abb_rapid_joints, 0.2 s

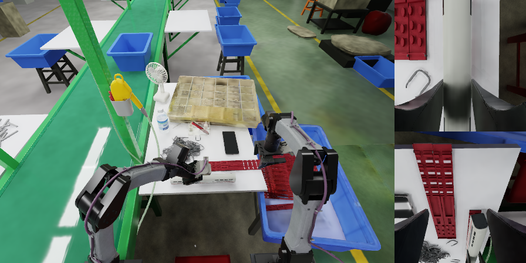R joints -1 117 102 -75 5 89, 390 -294 101, -1 -8 -100, -100 0 1, 74. L joints -35 111 69 -9 31 49, 340 -9 39, 13 -73 -67, -98 0 -19, 32. Camera -94 0 816, 69 -1 -73, -3 -100 -1
T_ROB_R: MoveAbsJ [-0.8,117.2,101.8,-75.2,4.9,89.1], vmax, fine, tool0;
T_ROB_R: g_MoveTo 74.1;
T_ROB_L: MoveAbsJ [-35.1,110.7,68.6,-9.5,31.4,48.5], vmax, fine, tool0;
T_ROB_L: g_MoveTo 31.9;

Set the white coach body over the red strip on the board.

T_ROB_R: g_MoveTo 74.3;
T_ROB_L: MoveAbsJ [-36.0,111.7,69.8,-10.4,29.3,47.8], vmax, fine, tool0;
T_ROB_L: g_MoveTo 0.0;
